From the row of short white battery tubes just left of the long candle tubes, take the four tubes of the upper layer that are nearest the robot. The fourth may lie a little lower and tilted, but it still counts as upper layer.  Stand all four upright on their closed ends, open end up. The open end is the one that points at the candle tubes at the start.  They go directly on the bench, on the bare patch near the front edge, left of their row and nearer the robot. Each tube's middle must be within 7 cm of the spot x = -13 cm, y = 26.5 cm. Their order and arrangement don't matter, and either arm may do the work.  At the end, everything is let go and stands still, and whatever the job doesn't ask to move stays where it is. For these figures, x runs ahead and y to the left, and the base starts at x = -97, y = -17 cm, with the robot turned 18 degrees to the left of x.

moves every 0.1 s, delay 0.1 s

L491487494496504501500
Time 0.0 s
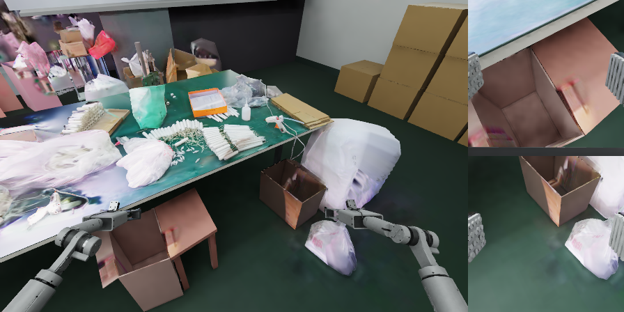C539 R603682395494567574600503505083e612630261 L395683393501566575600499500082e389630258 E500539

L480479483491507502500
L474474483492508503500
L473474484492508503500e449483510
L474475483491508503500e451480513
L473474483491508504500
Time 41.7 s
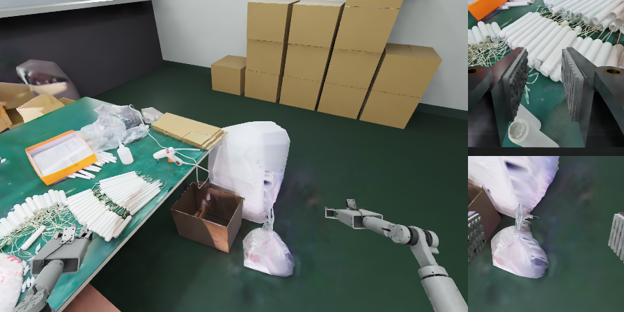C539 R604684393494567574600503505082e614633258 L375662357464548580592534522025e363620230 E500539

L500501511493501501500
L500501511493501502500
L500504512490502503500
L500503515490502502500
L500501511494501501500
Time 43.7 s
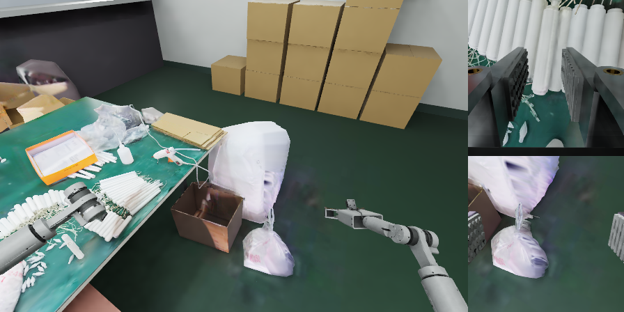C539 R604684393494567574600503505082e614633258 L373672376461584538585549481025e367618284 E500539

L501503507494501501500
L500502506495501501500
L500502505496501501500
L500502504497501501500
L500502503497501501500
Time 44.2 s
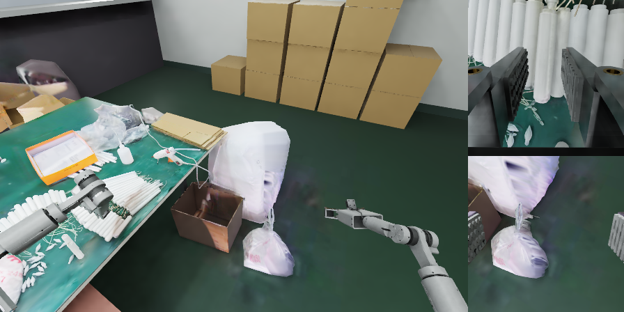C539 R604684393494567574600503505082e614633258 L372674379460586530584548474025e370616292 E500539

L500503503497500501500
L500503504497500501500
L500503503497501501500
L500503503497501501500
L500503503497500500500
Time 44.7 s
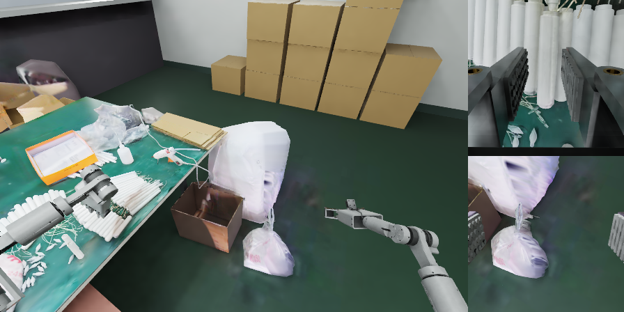C539 R604684393494567574600503505082e614633258 L371676381458587525582548470025e372614296 E500539

L500502503497500500500
L500502503497501501500
L501503504497501501500
L501503504497500501500
L500501502
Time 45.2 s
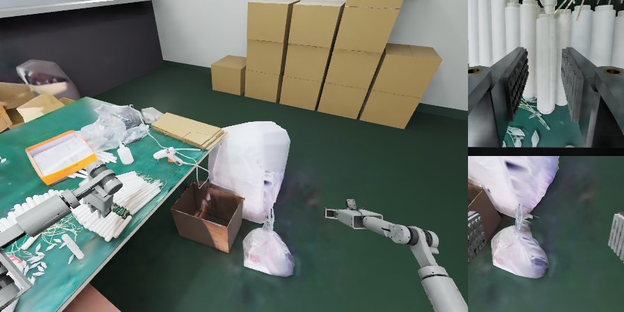C539 R604684393494567574600503505082e614633258 L371678382457588520582547467025e374613300 E500539

hold
hold
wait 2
L499502501
L499504501
L498504500
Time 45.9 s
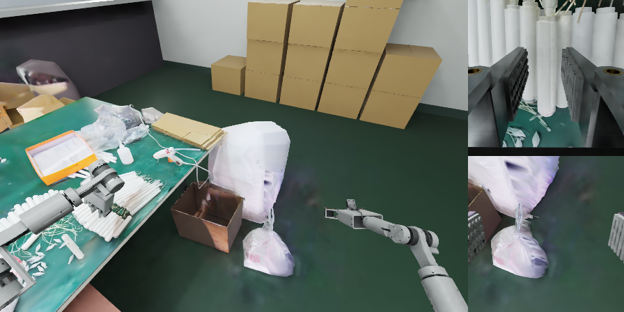C539 R604684393494567574600503505082e614633258 L371678382457588519581547467025e375612301 E500539

L498503500499500500500
L498503500
L498504500
L499503501
L499502500
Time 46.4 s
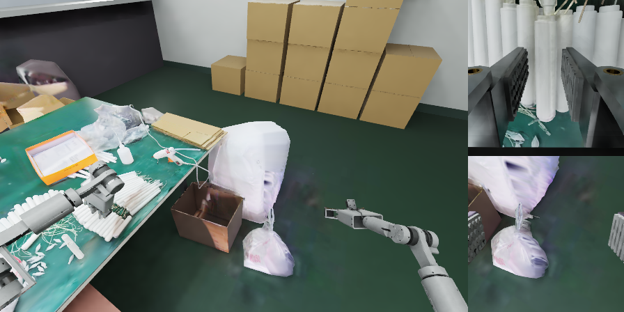C539 R604684393494567574600503505082e614633258 L370680383457588519581547466025e375612301 E500539

L499503500
L499503501
L498503501
L498503501
L498503500
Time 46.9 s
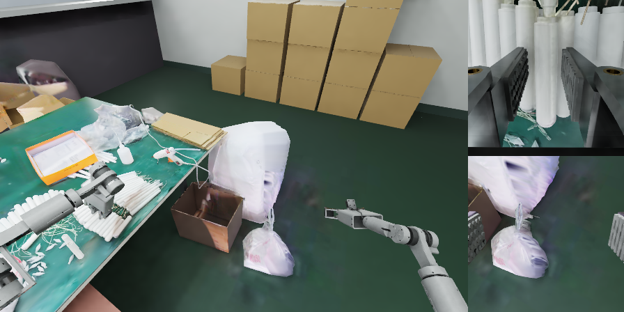C539 R604684393494567574600503505082e614633258 L369682383457588519581547466025e375612301 E500539

L498503500
L499503501
L499503501
L500500500
L500500500
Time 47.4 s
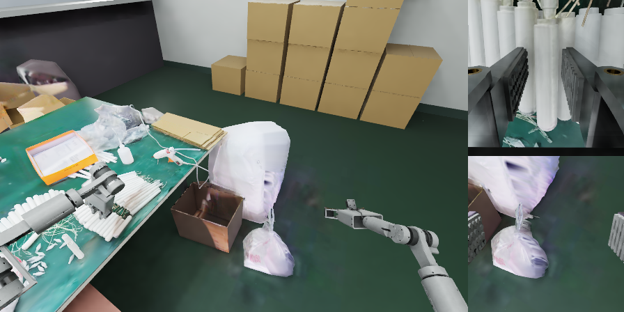C539 R604684393494567574600503505082e614633258 L369682384457588519581547465025e375612302 E500539

L499501500
L500499499
L501499499
hold
L500501500500500500494
L499501500500500500494
L499501500500500500484
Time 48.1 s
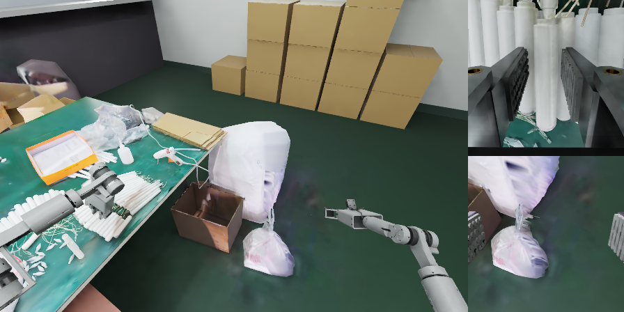C539 R604684393494567574600503505082e614633258 L370682384457588519581547466022e375612301 E500539

L500501500500500500487
L498501497499500500488
L500499499500500500489
L500500500500500500493
L501500500500500500493
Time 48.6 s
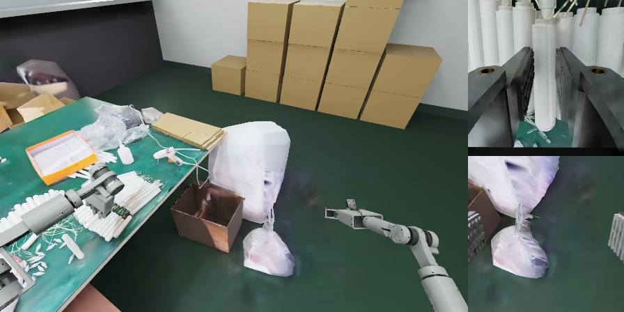C539 R604684393494567574600503505082e614633258 L370682384457588519581547465016e375612301 E500539

L503488499500500500493
L505476498
L504485499
L501497501
hold
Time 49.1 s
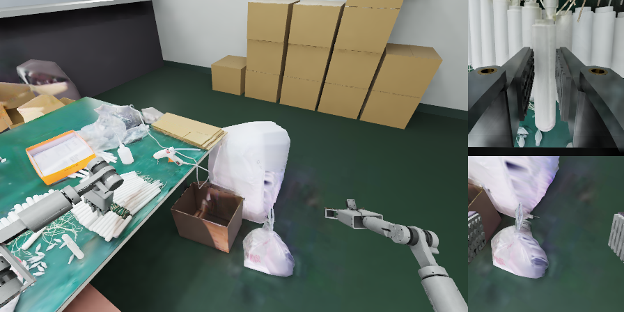C539 R604684393494567574600503505082e614633258 L371677382457588519581547465016e374612301 E500539

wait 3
L496490492503499500507
L492480484507499499500
L488474478507499498500
L484471473507498498500
L484469474507498498500
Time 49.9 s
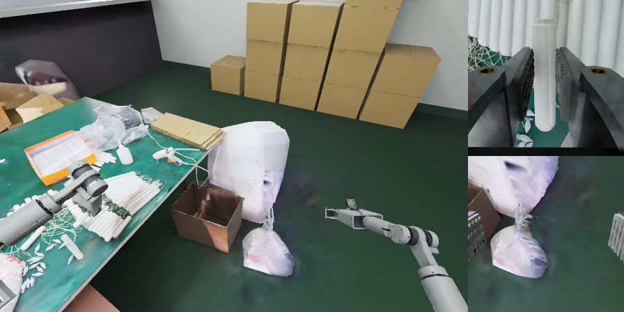C539 R604684393494567574600503505082e614633258 L368667375459587526583548470016e367613293 E500539

L484469473507499498500
L486473477507499499500
L488478479507498499500
L495489483509498498500
L500498485511498497500
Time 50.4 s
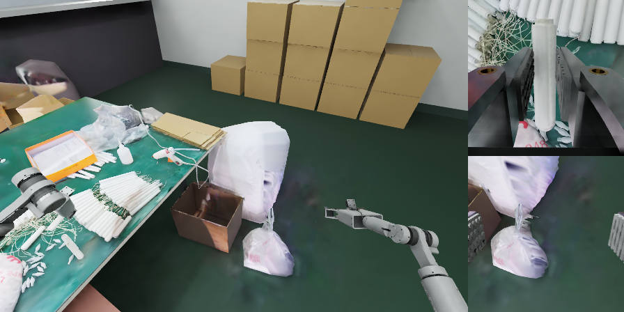C539 R604684393494567574600503505082e614633258 L361652363460584538585549480016e357614278 E500539

L501502485511498497500
L501503485510498497500e502510458
L502503484511498497500e504509455
L502504485510498497500
L501504484510498498500
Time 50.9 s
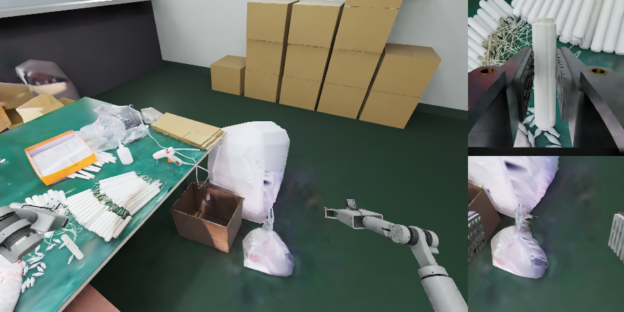C539 R604684393494567574600503505082e614633258 L361652357463575555588547495016e355618256 E500539

L502503485511497498500
L502505484509497497500
L502505485510498497500
L502505484511498498500
L501505484510498498500e516495453
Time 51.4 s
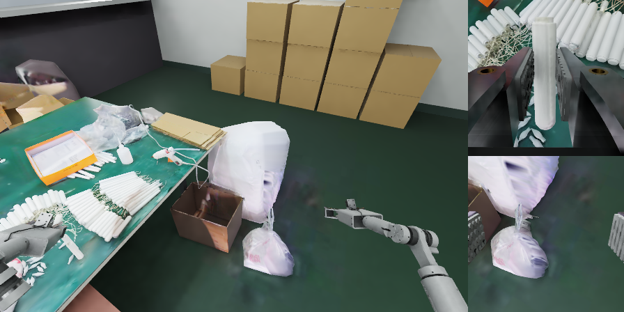C539 R604684393494567574600503505082e614633258 L363652351464563569590542509016e359618233 E500539

L501507484510498497500e519494455
L502508484510497497500
L501508484509497498500
L502507486510498497500
L503507486511498497500
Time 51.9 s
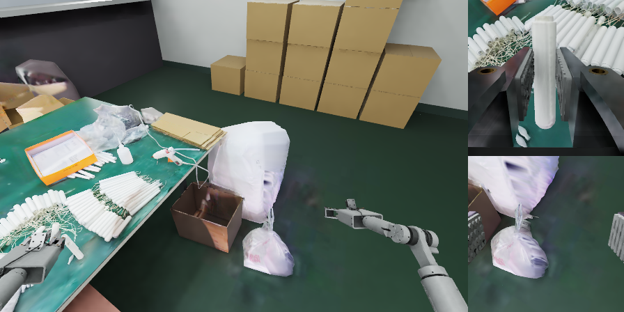C539 R604684393494567574600503505082e614633258 L365654344464549580592534521016e368615211 E500539

L501509486510498498500
L501510487510498498500
L501510487511497498500e504494489
L501510488510497498500e492495498
L503511492510499498500
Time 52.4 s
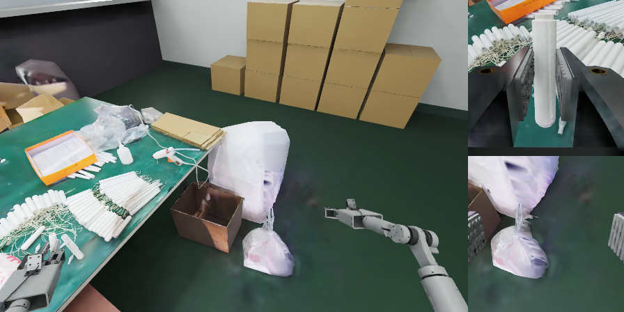C539 R604684393494567574600503505082e614633258 L366658338462532587592523532016e376611199 E500539

L504512493511499498500
L504511494510498498500
L504511496510498498500
L503512497511499498500e494510519
L503512497511499498500e495511521
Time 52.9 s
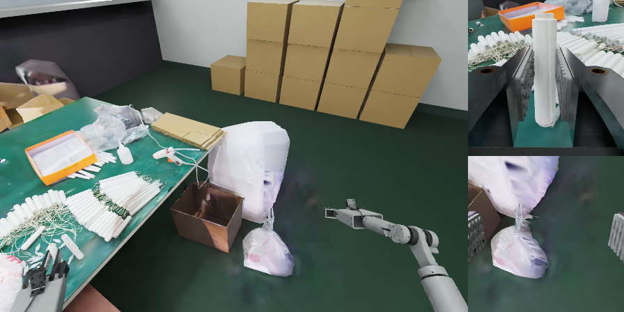C539 R604684393494567574600503505082e614633258 L367664334459515590591512540016e375613203 E500539

L505512499511499498500
L504514501511498497500
L504513502511498497500
L503510502506499499500
L502510502e497504512
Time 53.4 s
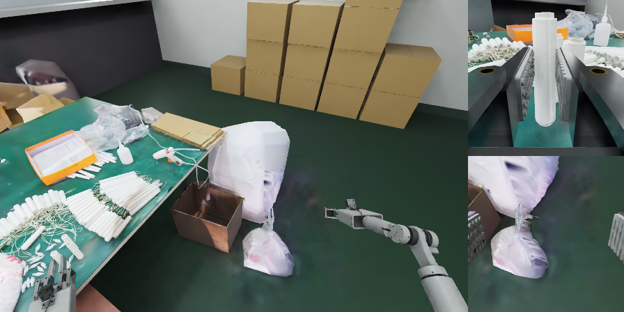C539 R604684393494567574600503505082e614633258 L368670333456499590590500544016e377620214 E500539

L500508501e494502510
L502507501
L501506500
L500504500
L500502501500500500514
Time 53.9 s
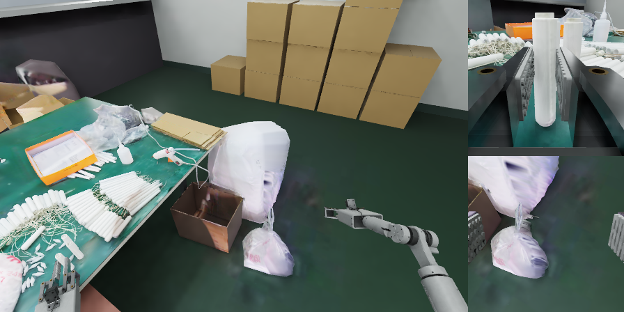C539 R604684393494567574600503505082e614633258 L368674333456498590590500544016e377622219 E500539

L500500500500500500510
L501499500500500500507
hold
Le496499502
Le495499502
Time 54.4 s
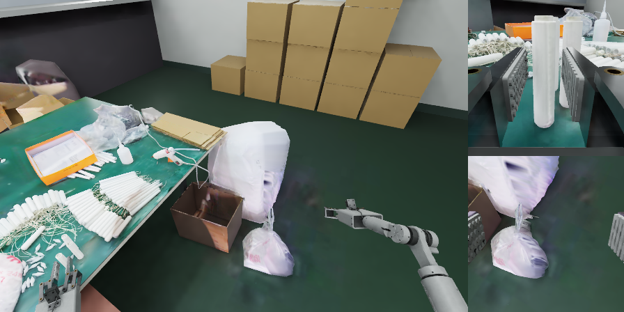C539 R604684393494567574600503505082e614633258 L369674333456498590590499544026e377622219 E500539

L503498496
L504496490
L504496490
L505482489
L506468486
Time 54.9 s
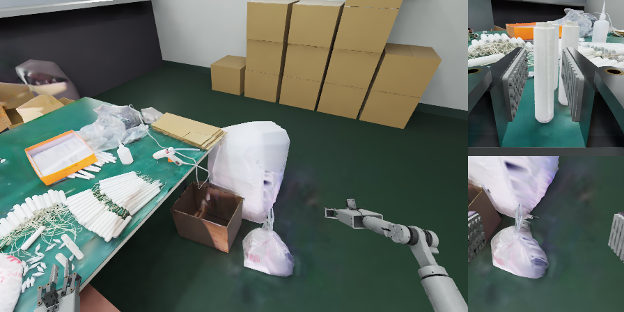C539 R604684393494567574600503505082e614633258 L370671330456498590590499544026e376621217 E500539

L505464486e484482479
L503462490e483482482
L502479495
L499497497
hold
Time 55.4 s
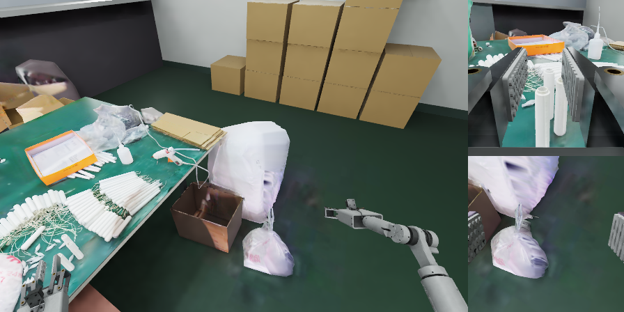C539 R604684393494567574600503505082e614633258 L373656326456497590590499544026e371614208 E500539

hold
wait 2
L500500506496501501500
L500500512493502501500
L499499514493502501500
L498499513493501502500
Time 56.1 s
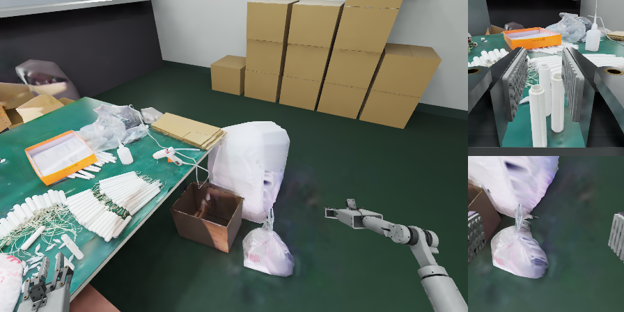C539 R604684393494567574600503505082e614633258 L373657329458504591591503542026e369613208 E500539

L499500509495501502500
L499500509495501501500
L499500512493501501500
L499499514493501502500
L499500514492502502500
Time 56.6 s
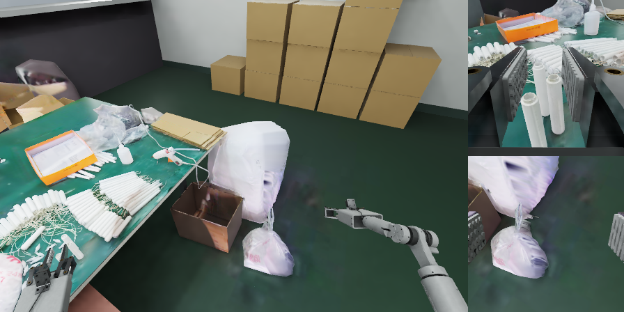C539 R604684393494567574600503505082e614633258 L373657335460514590591512539026e368612208 E500539

L499500509495501501500
L499498509496501501500
L499500512493502502500
L499499514492501502500
L499500514492501501500
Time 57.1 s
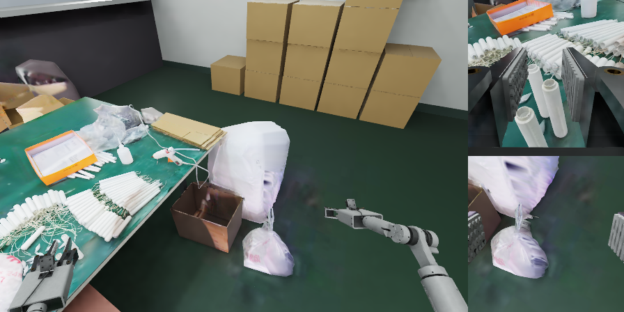C539 R604684393494567574600503505082e614633258 L372658341462525589592520534026e367613209 E500539

L499499509496501500500
L500499509496501501500
L499501512493502502500
L499499514492502502500
L500500514492501502500
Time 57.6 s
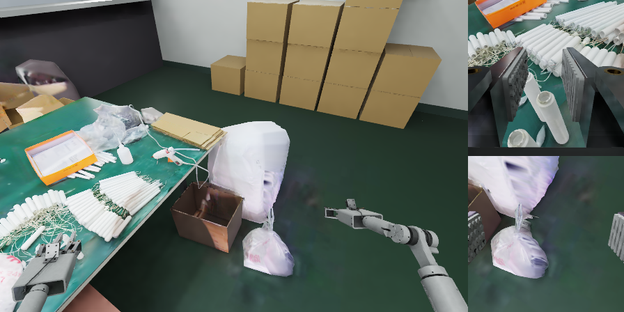C539 R604684393494567574600503505082e614633258 L372658347464536586592526528026e366615214 E500539

L501500515493501501500
L500500515492502501500
L500499515492502502500
L500499515493502502500
L500500515493502502500
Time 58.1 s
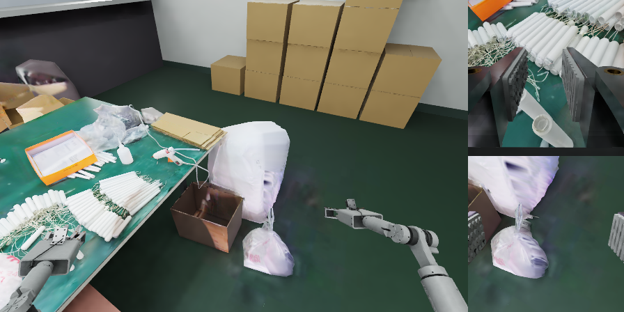C539 R604684393494567574600503505082e614633258 L372659354465548580592534520026e364619225 E500539

L500500515492502502500
L501500515492502502500
L500500514493502502500
L500500514493502502500
L500501514492502502500
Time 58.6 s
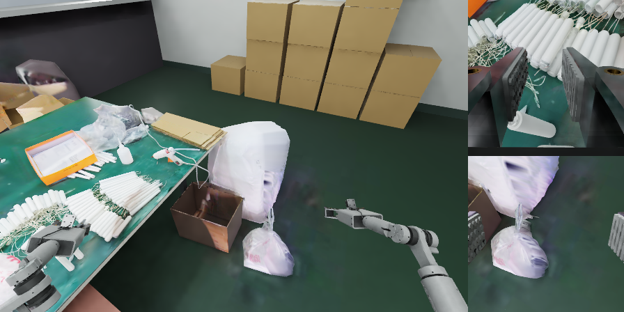C539 R604684393494567574600503505082e614633258 L371661361465559573591540511026e361621239 E500539

L500501515492502502500
L500500514493501501500e504503526
L500501513493501501500e505503526
L500502514492502502500
L500502515491502503500
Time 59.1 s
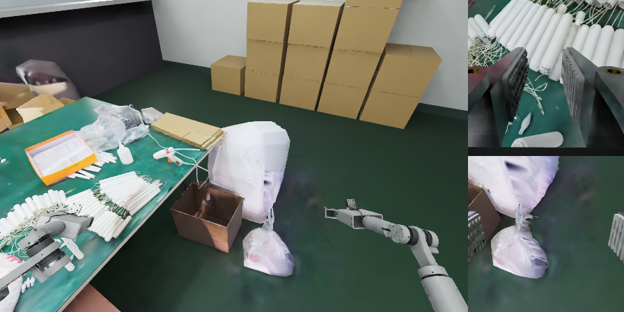C539 R604684393494567574600503505082e614633258 L371662367466569564590544501026e361622255 E500539

L500501513493502502500
L501502513494502501500
L499504513492502502500
L499504514491502503500
L500502511493501502500
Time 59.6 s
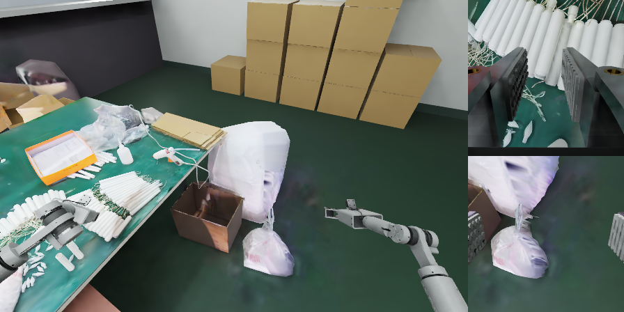C539 R604684393494567574600503505082e614633258 L371665374465577553588547490026e362620270 E500539

L501502511493501501500
L500505512491502502500
L500505513491502503500
L500503510494502502500
L500503509495502501500
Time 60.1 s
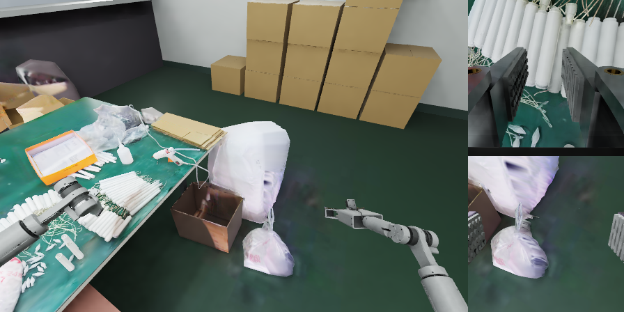C539 R604684393494567574600503505082e614633258 L370668379463583541586548480026e365617284 E500539

L499506508493501501500
L500506509493501502500
L500504509494501502500
L500504507495501501500
L501503505497501501500
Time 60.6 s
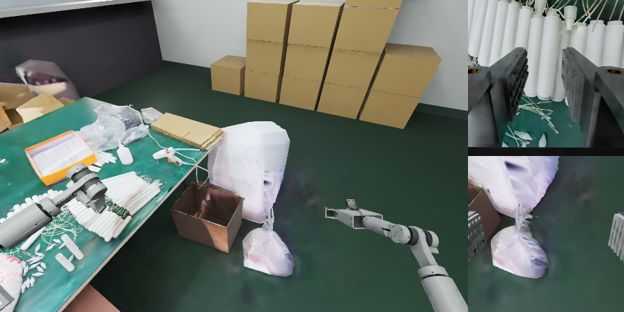C539 R604684393494567574600503505082e614633258 L369671383462587532584547472026e368614293 E500539

L500503504498501501500
L500504504497501500500
L500504503497500500500
L500503504498500501500
L500503503498501501500
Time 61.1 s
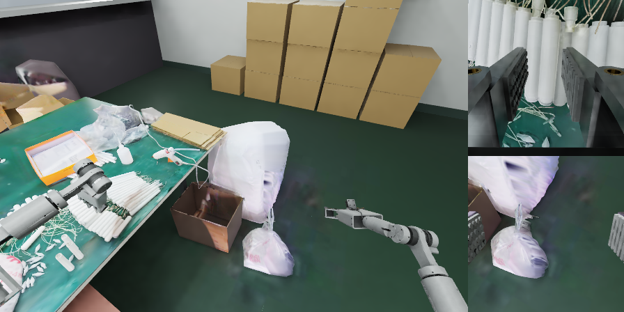C539 R604684393494567574600503505082e614633258 L369673385460588527583547469026e370612298 E500539

L501503503498501501500
L500503503498501501500
L500503503498501500500
L500503502498500500500
L500503503498500501500
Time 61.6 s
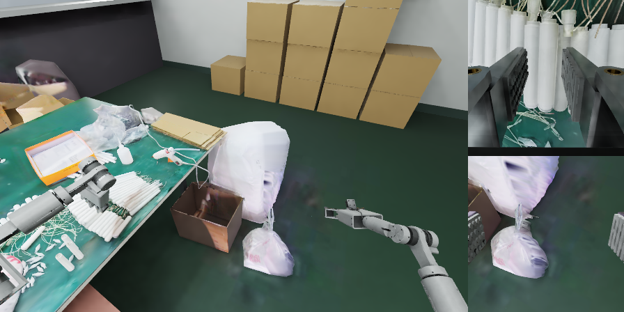C539 R604684393494567574600503505082e614633258 L369675386460588524582546466026e372611300 E500539

L501503503497501501500
L501503503
L500503503498500500500
L500503502
L501502502499501500500
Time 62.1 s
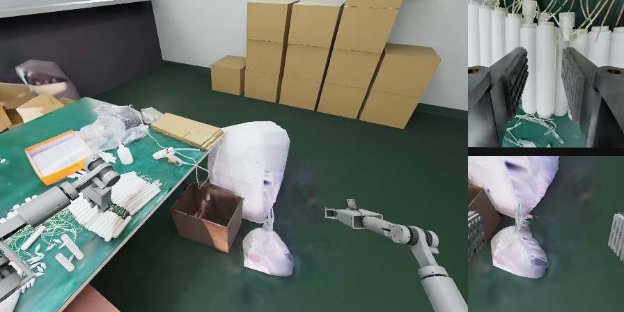C539 R604684393494567574600503505082e614633258 L369677387459589520581546464026e374610303 E500539

L500501501
hold
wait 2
L500501501
L499503501
L498504500
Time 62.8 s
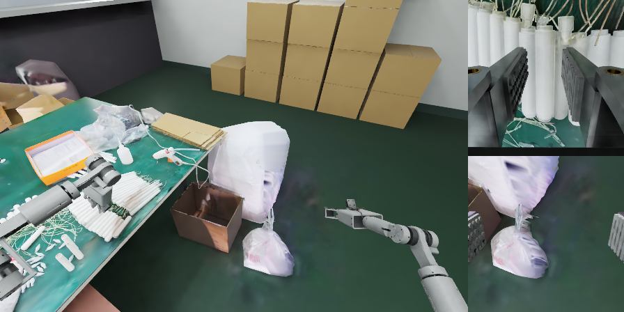C539 R604684393494567574600503505082e614633258 L369678388459589520581545463026e374610304 E500539

L498504500
L498503501
L498503501
L498504501
L498503500
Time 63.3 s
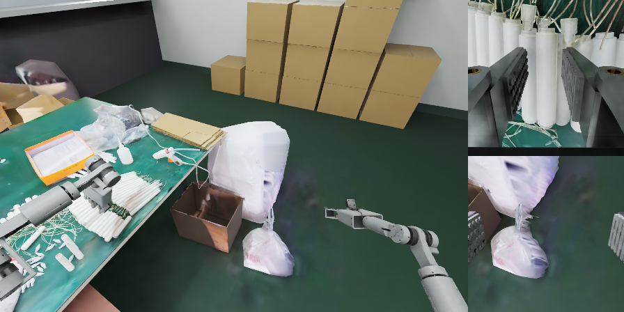C539 R604684393494567574600503505082e614633258 L368680389460589520581545463026e374610304 E500539

L499503500
L499504501
L498503500
L498503500
L498503501
